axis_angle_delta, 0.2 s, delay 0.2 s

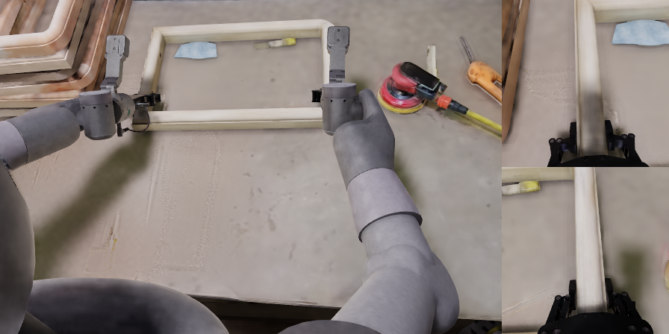R 666 -245 35, 71 2 -71, 3 -100 0, 35. L 660 202 30, 71 2 -71, 3 -100 0, 35. Camera 1 -202 876, 48 13 -87, 7 -99 -11

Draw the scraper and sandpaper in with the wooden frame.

right position: -3.1 0.1 -0.6; rotation: 0.03 0.71 -0.70 0.7; gripper: 0.0
left position: -2.8 0.2 -0.4; rotation: -0.04 0.76 -0.65 0.7; gripper: 0.0
